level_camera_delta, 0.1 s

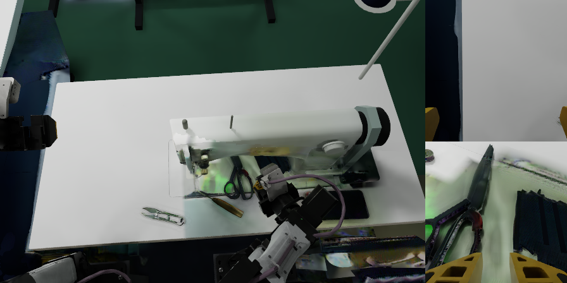R 139 832 250, -35 55 76, 87 -11 48, 19. L -382 576 279, -3 88 48, 100 0 5, 94. Camera 885, 0 91 41, 100 0 0

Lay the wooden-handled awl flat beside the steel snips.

R511515499494514507501 L500500500500500500500
